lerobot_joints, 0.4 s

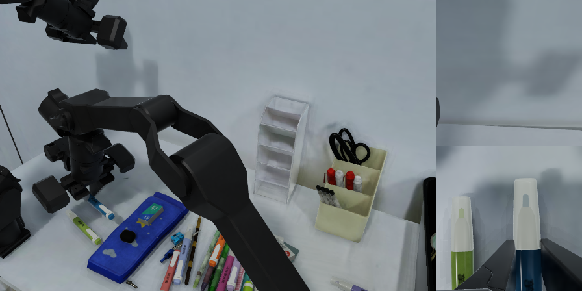R joints 75 137 119 -51 0 1, 137 221 48, 9 33 -94, 97 -26 0, 10. L joints 0 70 75 -43 1 -1, 358 311 290, 78 -1 -63, 0 -100 2, 86. Camera -221 -263 536, 74 38 -56, 45 -89 0
{"right_j1.pos": 75.5, "right_j2.pos": 137.4, "right_j3.pos": 119.0, "right_j4.pos": -51.4, "right_j5.pos": 0.4, "right_j6.pos": 0.5, "right_grip.pos": 12, "left_j1.pos": 0.5, "left_j2.pos": 70.3, "left_j3.pos": 74.7, "left_j4.pos": -43.3, "left_j5.pos": 1.3, "left_j6.pos": -0.6, "left_grip.pos": 100}

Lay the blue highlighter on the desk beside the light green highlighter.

{"right_j1.pos": 75.4, "right_j2.pos": 139.7, "right_j3.pos": 117.2, "right_j4.pos": -47.1, "right_j5.pos": 0.3, "right_j6.pos": 0.3, "right_grip.pos": 4, "left_j1.pos": 0.5, "left_j2.pos": 70.3, "left_j3.pos": 74.7, "left_j4.pos": -43.3, "left_j5.pos": 1.3, "left_j6.pos": -0.6, "left_grip.pos": 100}
